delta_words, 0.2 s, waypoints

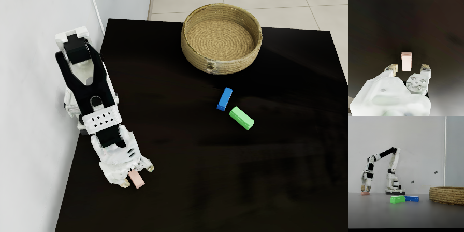R -78 526 143, 7 98 -16, 83 3 55, 43. Camera 553, 0 88 47, 100 0 0

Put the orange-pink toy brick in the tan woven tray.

R left 1 down 9 away 2 tipaway 0 close 11
